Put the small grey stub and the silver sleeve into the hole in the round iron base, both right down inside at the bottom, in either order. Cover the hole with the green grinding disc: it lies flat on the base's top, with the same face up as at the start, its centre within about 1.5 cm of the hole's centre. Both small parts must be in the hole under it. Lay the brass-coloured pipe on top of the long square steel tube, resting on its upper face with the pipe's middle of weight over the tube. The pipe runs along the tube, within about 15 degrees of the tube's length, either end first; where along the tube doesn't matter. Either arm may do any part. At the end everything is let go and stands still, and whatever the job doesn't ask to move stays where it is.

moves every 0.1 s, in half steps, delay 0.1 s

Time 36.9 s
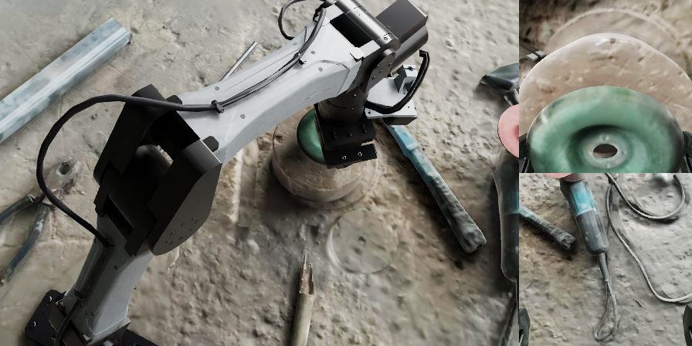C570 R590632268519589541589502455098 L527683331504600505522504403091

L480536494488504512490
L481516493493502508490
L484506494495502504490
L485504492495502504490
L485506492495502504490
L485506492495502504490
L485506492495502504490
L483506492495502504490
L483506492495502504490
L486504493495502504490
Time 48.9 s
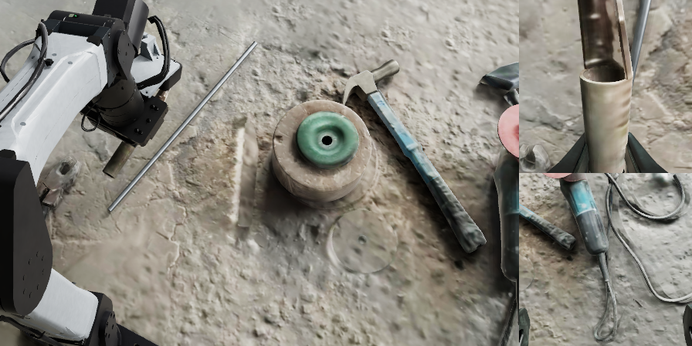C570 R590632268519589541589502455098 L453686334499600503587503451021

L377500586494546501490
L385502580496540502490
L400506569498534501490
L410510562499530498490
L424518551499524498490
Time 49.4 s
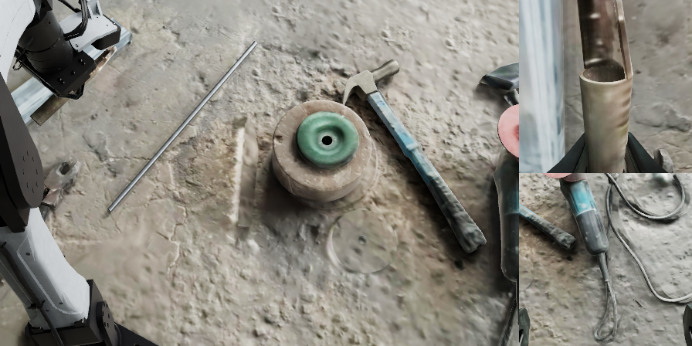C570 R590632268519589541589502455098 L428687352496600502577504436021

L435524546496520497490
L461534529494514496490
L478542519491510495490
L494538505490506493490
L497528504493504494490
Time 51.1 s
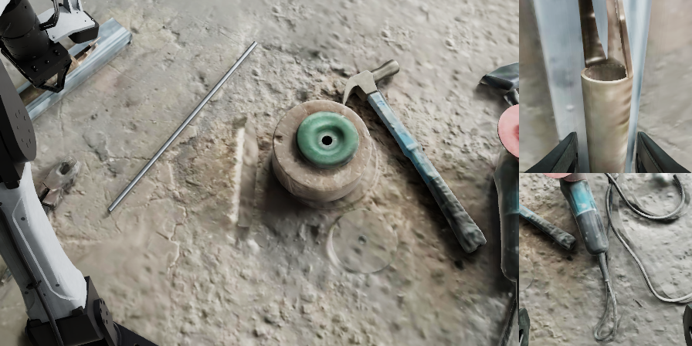C570 R590632268519589541589502455098 L418695359497600498571501430038

L500452496512500503500
L500422496520500504500
L500398500527502505500
L498400501527502505500
L500416496522502505500
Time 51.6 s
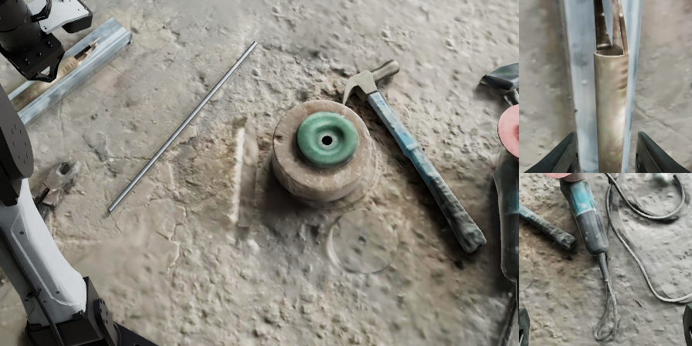C570 R590632268519589541589502455098 L418684359494599508571510431038

L502446495514502502500
L501464493509502500500
L500486496
L501498497499500498500
hold
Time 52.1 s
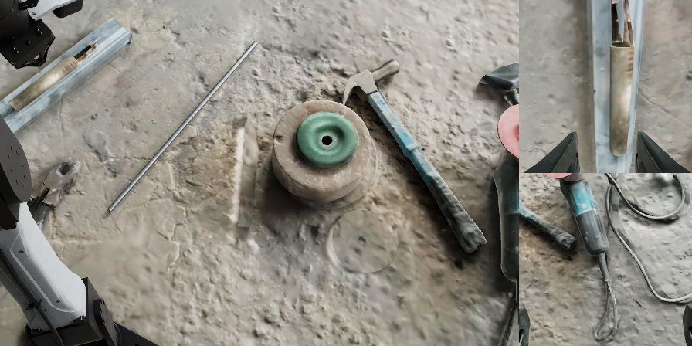C570 R590632268519589541589502455098 L418675359492598517571518431038

hold
hold
hold
hold
hold
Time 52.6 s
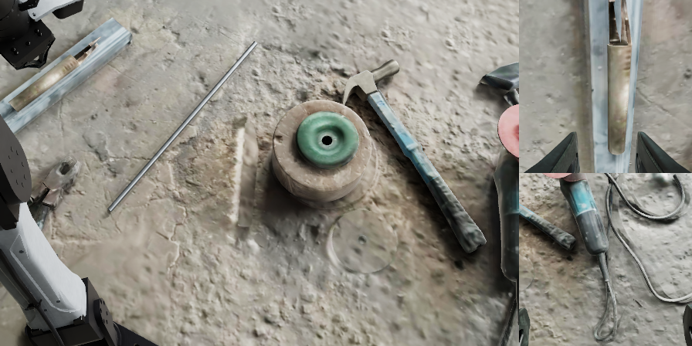C570 R590632268519589541589502455098 L418675359492598516571517431038

hold
L502498504
L502498504
hold
hold
L502498504
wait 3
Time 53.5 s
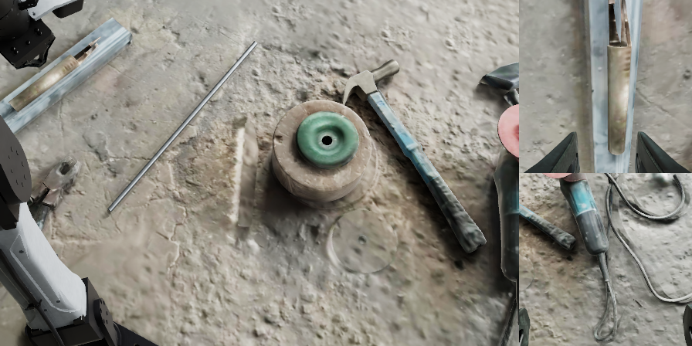C570 R590632268519589541589502455098 L418675359492598516571517431038

done
